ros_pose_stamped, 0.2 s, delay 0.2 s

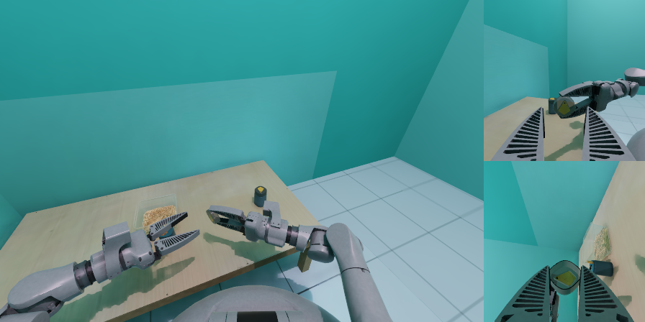R 485 122 179, 33 95 0, 14 -5 -99, 55. L 428 194 201, 60 -79 -9, -80 -61 0, 74. Base. Camera 35 27 684, 84 1 -54, 0 -100 -1
right_pose: {position: {x: 0.4852, y: 0.1224, z: 0.1787}, orientation: {x: -0.705, y: 0.065, z: -0.168, w: 0.686}}
right_gripper: {position: 0.0549}
left_pose: {position: {x: 0.4281, y: 0.1941, z: 0.2014}, orientation: {x: 0.661, y: -0.326, z: 0.606, w: 0.301}}
left_gripper: {position: 0.0738}
base: {forward: 0.0000, left: 0.0000, turn_left: 0.000}

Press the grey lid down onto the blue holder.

right_pose: {position: {x: 0.4841, y: 0.1145, z: 0.1928}, orientation: {x: -0.672, y: 0.159, z: -0.119, w: 0.713}}
right_gripper: {position: 0.0438}
left_pose: {position: {x: 0.4279, y: 0.1941, z: 0.2012}, orientation: {x: 0.661, y: -0.326, z: 0.605, w: 0.301}}
left_gripper: {position: 0.0742}
base: {forward: -0.0001, left: -0.0001, turn_left: 0.000}
